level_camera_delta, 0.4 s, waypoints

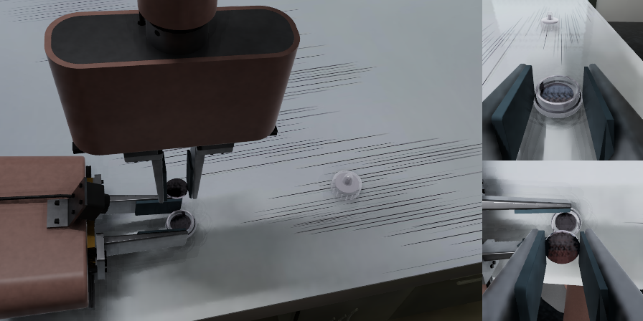R -54 349 222, -11 99 -2, 97 11 20, 18. L -66 408 217, 96 21 19, 20 -1 -98, 28. Camera 433, 0 82 57, 100 0 0

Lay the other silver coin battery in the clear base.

R503518499497500515497 L498499502500500501497
